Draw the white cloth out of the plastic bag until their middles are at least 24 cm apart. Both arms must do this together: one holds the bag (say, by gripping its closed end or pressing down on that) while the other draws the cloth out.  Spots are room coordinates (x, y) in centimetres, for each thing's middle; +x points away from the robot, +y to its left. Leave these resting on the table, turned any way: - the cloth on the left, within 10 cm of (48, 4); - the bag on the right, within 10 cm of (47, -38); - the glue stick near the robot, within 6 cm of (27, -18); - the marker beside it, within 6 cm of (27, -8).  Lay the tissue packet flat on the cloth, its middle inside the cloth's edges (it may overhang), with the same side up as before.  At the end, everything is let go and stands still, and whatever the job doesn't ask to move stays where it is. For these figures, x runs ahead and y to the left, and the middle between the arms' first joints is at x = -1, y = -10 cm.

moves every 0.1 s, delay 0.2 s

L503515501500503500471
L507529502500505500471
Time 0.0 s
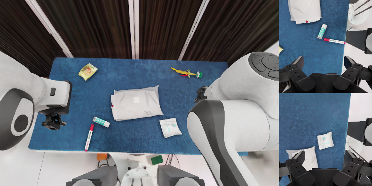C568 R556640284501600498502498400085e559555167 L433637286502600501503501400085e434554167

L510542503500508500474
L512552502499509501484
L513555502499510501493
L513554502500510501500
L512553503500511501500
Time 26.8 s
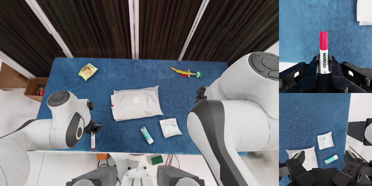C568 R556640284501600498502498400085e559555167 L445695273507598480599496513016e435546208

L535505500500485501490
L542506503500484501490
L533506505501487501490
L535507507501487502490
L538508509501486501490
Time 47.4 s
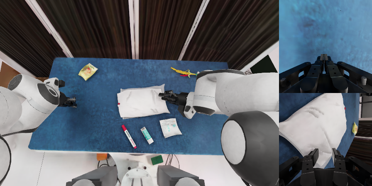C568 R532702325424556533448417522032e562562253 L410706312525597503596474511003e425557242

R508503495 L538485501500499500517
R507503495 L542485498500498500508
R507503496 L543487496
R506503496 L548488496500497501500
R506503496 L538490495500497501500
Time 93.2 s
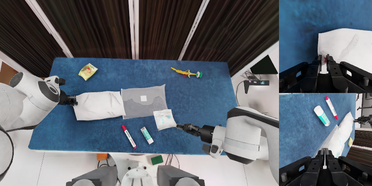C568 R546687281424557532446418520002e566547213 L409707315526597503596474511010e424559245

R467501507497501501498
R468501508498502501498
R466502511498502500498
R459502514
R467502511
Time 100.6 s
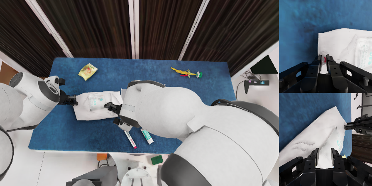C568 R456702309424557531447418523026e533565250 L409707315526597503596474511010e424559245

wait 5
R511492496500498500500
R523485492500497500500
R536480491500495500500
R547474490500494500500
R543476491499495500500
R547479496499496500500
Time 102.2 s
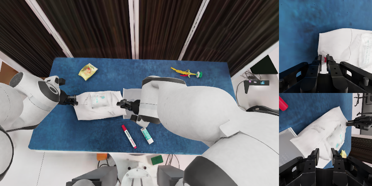C568 R476697311422557525445418516026e542560246 L409707315526596503596474512010e423559245

R549491502497494500500
R548491503497494500500
R547492503497494500500
R547492504497494500500
R547492506497494500500
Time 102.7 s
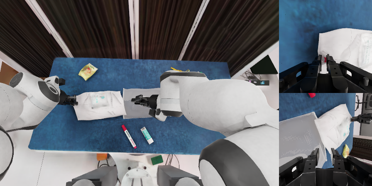C568 R495697316421557520444418512026e549559248 L409707315526596503596474512010e423559245

R547492509498494500500
R532493507498496500500
R532498507497495500500
R530502506497495500500
R531505506496494500500
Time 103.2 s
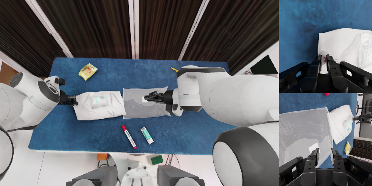C568 R512696320420557516443418508026e556559249 L409707315526596503596474511010e423559245

R531506507496495500500
R522505505496497500500
R515508503497498500500
R510510501497498500500
R509511499497498500500
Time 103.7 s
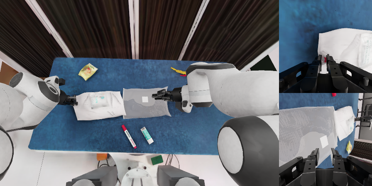C568 R522697323419557512443418506026e559561252 L409707315526597503596474511010e423559245

R508509499497498500500
R508509499498498500500
R507508499
R507509498
R507509498
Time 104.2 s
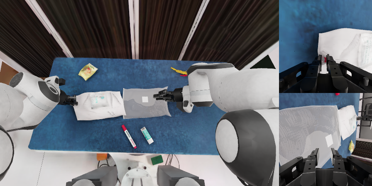C568 R524700323419557512443418507026e560564255 L409707315526597503596474511010e423559245

R507509498
R506507499
R506506499
R506506499
R506506499
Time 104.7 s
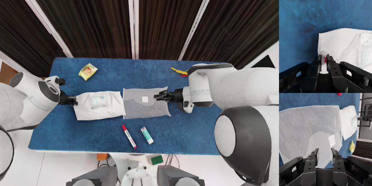C568 R525702323418556511444417507026e560565256 L409707315526597503596474511010e424559245

R506506499
R506506499
R506506499
R505506498
R504505498
R503505497
R502505497
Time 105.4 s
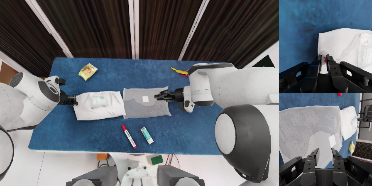C568 R526702323418556510444417506026e561565257 L409707315526597503596474511010e424559245

R502505497
R502505497
R502505497
R502505497
R502504497
R502504497
R502504497
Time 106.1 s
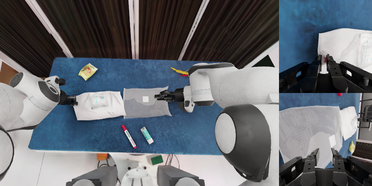C568 R526702323418556510444417506026e562566257 L409707315526597503596474511010e424559245

R502504497
R516504498
R531504499
R544504501
R552504502
R553504502
R550504502
R548504503
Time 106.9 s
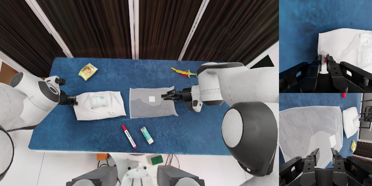C568 R538702324418557510444418506026e566566257 L409707315526597503596474511010e424559245

R546504503
R544504504
R540504504
R533504504
R527504503
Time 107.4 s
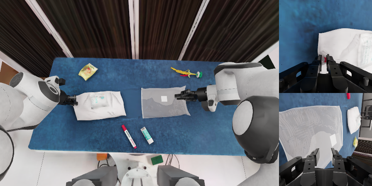C568 R556702324418557510444418507026e572568259 L409707315526597503596474511010e424559245

R522504503
R519504503
R516504503
R512504502
R511504502
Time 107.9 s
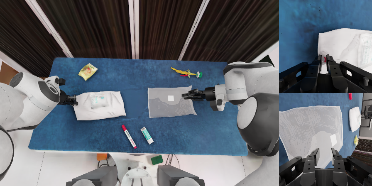C568 R565702325418556510444417507026e576570260 L409707315526597503596474511010e424559245

R511503502
R512503502
R511503501
R510503501
R509503501
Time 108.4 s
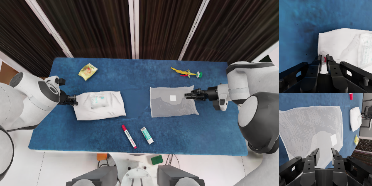C568 R568702325418556510444417506026e577571260 L409707315526597503596474511010e424559245

R507503501
R505503501
R504503501
R503503501
R503503501
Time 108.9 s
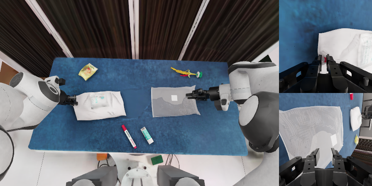C568 R570702325418556510444417506026e578572261 L409707315526597503596474511010e424559245

R503503501
R503503501
R503503501
R503503501
R503502501
R503502501
R503503501
R503502501
R503502501 L500499500500500500521
R503502501 L500499500500500500521
R503503501 L500499500500500500520
R503502501 L500500500500500500511
R503502501
R503502501
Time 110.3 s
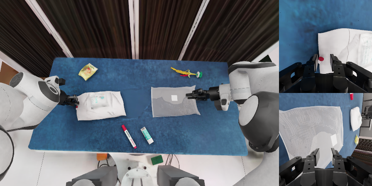C568 R570702325418556510444417506026e578572261 L409707315526597503596474511029e424559245

R503502501
R503502501
R503502501
R503502501
R503502501
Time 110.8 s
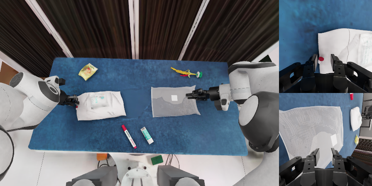C568 R570702325418556510444417506026e578572260 L409707315526597503596474511030e424559244

R503502501
R503486501 L499480500
R503469501 L497461499
R502453501 L494444495
R499437501 L494431490
R495426502 L492427481
R492421500 L492429473
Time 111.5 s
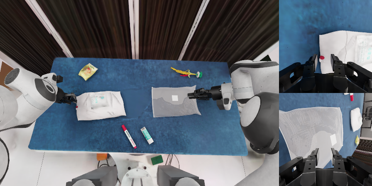C568 R573699325419558508443418506026e578570259 L407700316524597503596476511030e424556240

R490438497 L497450473
R488457494 L502470477
R487474491 L505487481
R486483490 L506497484
R488487493 L505499486
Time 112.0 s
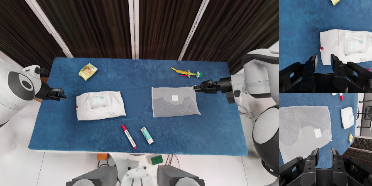C568 R574682328419558509442419506026e576562250 L403680313524597505596476511030e426549224

R491487496 L504498488
R493486498 L504497490
R494486499 L503497490
R495486499 L503497490
R495487499 L503497491
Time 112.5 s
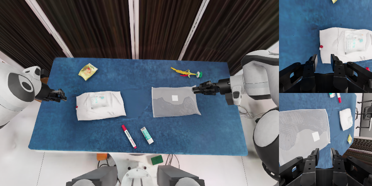C568 R572681326419558508443418507026e575561249 L403681312524597504596475511030e426549223

R495489499 L502496492
R496491499 L502496492
R496492500 L502496493
R497494500 L502496493
R498496500 L502496493
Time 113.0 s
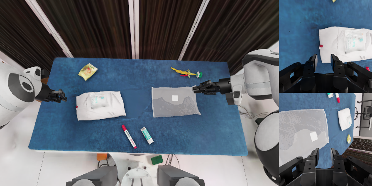C568 R572679326419558509443418507026e575560248 L404681312524597504596475511030e426549223

R499498500 L502496493
R499498500 L502496493
R499498501 L501496493
R499498501 L501496495
R499498501 L500498496
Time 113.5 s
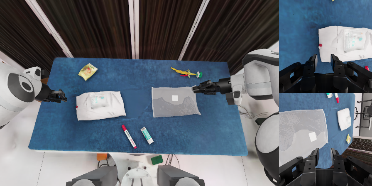C568 R571679325419557509443418507026e574560247 L404680311525597503596475511030e426549223

R499498501 L500499498
R499498501
R499498501
R499498501
hold
hold
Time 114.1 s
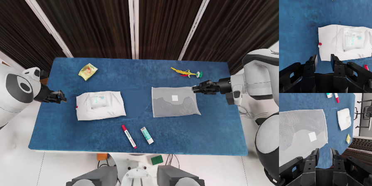C568 R571678325419557509443418507026e574560247 L404680310526597503596474511030e427549221

hold
hold
hold
hold
hold
